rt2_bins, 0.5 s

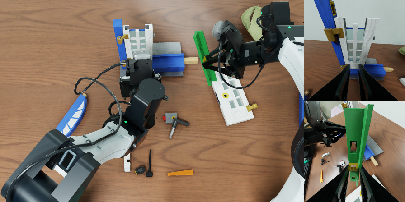R 411 -111 170, 12 80 -59, 90 -34 -27, 22. L 415 70 150, 95 7 -29, 7 -100 0, 17. Camera 34 36 901, 34 0 -94, 0 -100 0

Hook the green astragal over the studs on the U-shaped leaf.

0 148 166 129 164 90 159 255 128 128 128 128 128 128 211
